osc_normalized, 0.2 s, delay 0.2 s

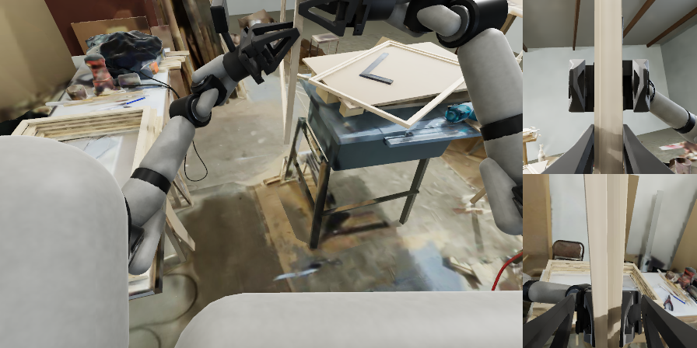R 548 -9 388, 1 100 0, 99 -1 14, 55. L 555 6 342, -8 -85 52, -99 1 -14, 22. Base. Camera 62 61 498, 69 0 -73, 0 -100 -1

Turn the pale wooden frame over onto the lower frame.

[0.000, 0.003, 0.003, 0.000, 0.000, 0.000, 1.00, 0.000, 0.003, 0.004, 0.000, 0.000, 0.000, 1.00, 0.000, 0.000, 0.000]
